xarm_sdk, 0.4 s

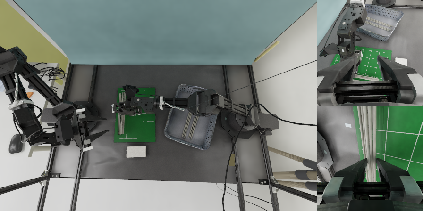R 30 205 37, -3 46 -88, 3 -88 -47, 18. L -74 210 270, 31 -83 -47, -95 -28 -12, 39. Camera -141 -5 809, 27 1 -96, 2 -100 0
right.set_servo_cartesian([29.9, 205.1, 36.5, -152.3, 0.8, 2.2])
right.set_gripper_position(230)
left.set_servo_cartesian([-74.4, 210.4, 269.9, -165.1, -61.2, -86.5])
left.set_gripper_position(513)

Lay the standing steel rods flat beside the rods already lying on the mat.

right.set_servo_cartesian([29.8, 202.7, 20.9, -153.5, 0.7, 2.7])
right.set_gripper_position(149)
left.set_servo_cartesian([-74.3, 210.5, 269.6, -165.2, -61.1, -86.3])
left.set_gripper_position(527)
